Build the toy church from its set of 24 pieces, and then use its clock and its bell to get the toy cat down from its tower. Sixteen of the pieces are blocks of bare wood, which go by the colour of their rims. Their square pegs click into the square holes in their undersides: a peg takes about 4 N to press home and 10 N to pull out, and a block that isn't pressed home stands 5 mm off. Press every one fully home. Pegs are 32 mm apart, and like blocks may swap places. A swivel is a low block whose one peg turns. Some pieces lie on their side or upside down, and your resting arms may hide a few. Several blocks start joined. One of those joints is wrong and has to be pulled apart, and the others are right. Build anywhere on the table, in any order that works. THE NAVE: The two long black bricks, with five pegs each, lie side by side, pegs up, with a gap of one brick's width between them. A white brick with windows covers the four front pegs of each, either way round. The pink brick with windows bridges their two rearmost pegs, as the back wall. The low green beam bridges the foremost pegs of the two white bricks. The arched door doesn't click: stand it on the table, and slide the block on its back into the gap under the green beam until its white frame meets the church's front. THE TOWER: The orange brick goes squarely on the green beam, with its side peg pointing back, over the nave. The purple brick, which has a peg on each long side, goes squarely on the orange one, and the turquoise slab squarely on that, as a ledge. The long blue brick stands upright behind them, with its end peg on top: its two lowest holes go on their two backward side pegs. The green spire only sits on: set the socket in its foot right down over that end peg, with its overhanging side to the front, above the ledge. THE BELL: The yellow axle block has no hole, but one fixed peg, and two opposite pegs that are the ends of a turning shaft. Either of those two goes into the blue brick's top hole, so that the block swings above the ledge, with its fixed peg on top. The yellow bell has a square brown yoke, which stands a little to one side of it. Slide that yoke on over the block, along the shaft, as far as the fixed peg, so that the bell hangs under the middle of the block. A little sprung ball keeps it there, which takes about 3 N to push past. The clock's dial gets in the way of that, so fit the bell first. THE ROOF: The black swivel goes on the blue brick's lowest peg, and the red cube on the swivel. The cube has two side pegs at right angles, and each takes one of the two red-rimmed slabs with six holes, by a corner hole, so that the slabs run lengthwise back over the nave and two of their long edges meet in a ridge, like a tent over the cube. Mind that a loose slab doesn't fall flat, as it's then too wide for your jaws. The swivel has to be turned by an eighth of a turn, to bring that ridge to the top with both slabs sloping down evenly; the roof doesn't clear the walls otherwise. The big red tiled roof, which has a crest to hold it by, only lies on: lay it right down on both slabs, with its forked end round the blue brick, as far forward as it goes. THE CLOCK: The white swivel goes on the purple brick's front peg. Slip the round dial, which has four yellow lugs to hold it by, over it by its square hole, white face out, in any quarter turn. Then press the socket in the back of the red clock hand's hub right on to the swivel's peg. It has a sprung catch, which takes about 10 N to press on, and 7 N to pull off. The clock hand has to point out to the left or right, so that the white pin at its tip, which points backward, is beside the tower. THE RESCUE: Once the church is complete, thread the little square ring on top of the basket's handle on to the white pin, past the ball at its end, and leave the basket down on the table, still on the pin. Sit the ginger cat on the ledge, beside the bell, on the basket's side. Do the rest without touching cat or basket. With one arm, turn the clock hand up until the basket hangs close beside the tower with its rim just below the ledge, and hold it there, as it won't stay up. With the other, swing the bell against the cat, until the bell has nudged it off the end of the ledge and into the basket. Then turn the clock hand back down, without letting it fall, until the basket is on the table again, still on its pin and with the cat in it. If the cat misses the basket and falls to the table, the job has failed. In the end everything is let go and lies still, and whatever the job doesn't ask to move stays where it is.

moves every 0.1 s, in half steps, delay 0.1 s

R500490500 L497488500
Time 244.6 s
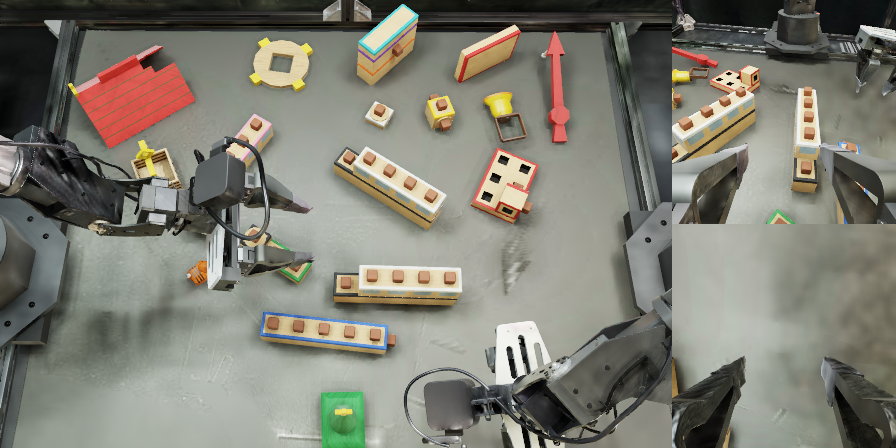C567 R549701281493599514514515402055 L491678325593537503494506600054

R500478500 L494476500500500503500
R499470499 L494464500499500504500
R493460496 L497458500
R490456493 L500452500499500501500
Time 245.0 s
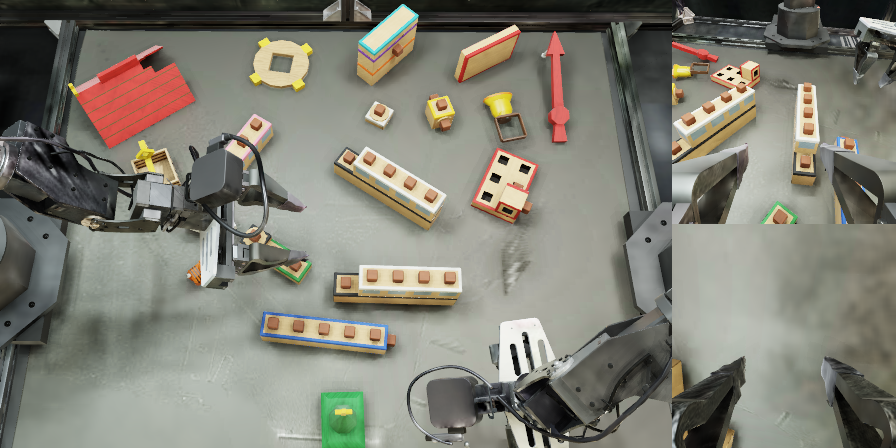C567 R550699282495599515514516402055 L490676325591541503494506600054

R490456493 L500450500
R490464493 L503458500
R490464493 L499460501499500499500
R490464493497500506500 L493458501499500501500
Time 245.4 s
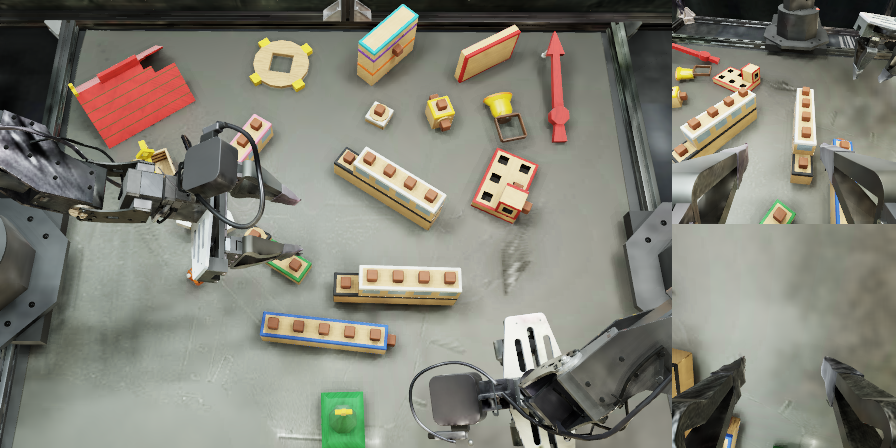C567 R550695282495599515514516402055 L488672325590543503494506600054

R489460491497500506500 L489454500499500504500
R490460493 L489454500497498503500
R492460491 L489454500497498503500
R492460491 L487456498497500503500
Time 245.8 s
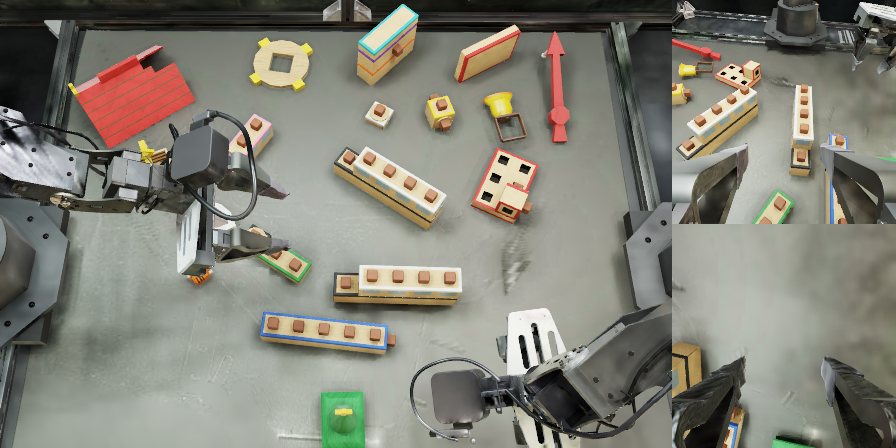C567 R550690283495599515514516402055 L485667325588547503494506600054

R492462491 L487456498499500504500
R492466491496500504500 L490462498
R493464490494500506500 L487464498499500501500
R493462493496500507500 L484462498499500501500
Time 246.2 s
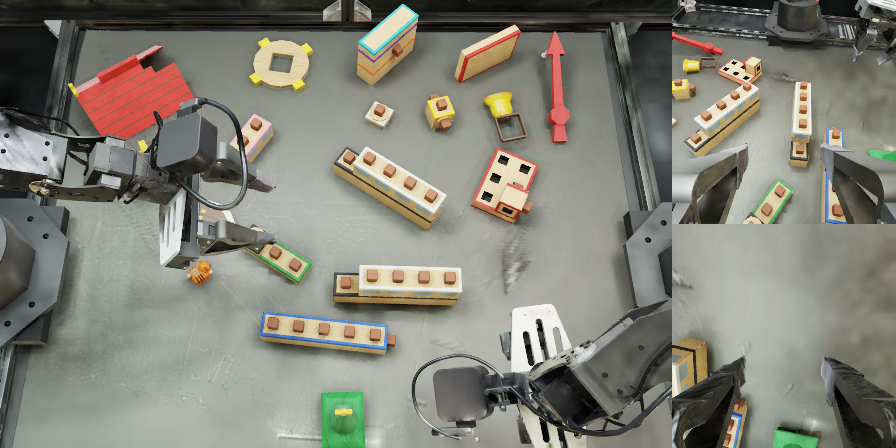C567 R550686282495599515514516402055 L481663325586551502494506600054

R493460493494500508500 L483462500499500501500
R493460493494500508500 L483462500499500501500
R494460491494500506500 L482462498497500503500
R494460491494500506500 L482462498497500503500
